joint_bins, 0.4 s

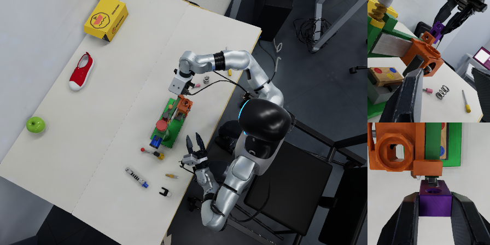R joints -120 -43 94 28 43 37 78, 342 -61 190, -1 28 -96, 100 2 0, 22. L joints -7 88 -63 -41 -82 -51 -15, 210 94 173, 70 -70 14, -63 -51 59, 39. Camera 156 274 1159, 11 -21 -97, -88 -47 0

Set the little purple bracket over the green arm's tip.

128 130 129 130 127 128 130 0 128 128 128 128 128 128 128 126
